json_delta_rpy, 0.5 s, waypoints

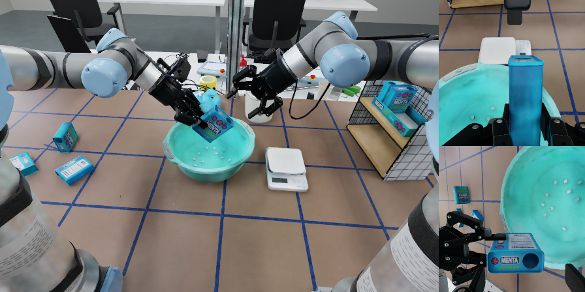R 484 -32 287, 0 70 -71, 1 -71 -70, 88. L 475 65 240, 1 -71 -71, -100 -1 0, 34. Camera -111 -18 674, 74 5 -67, 7 -100 1

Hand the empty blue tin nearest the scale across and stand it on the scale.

{"right": {"position": {"x": -12.2, "y": 51.8, "z": -41.0}, "rotation": {"roll": 0.7, "pitch": 0.9, "yaw": -0.4}}, "left": {"position": {"x": -1.1, "y": -0.5, "z": 0.0}, "rotation": {"roll": -0.1, "pitch": 0.1, "yaw": 0.0}, "grip": 0.00}}
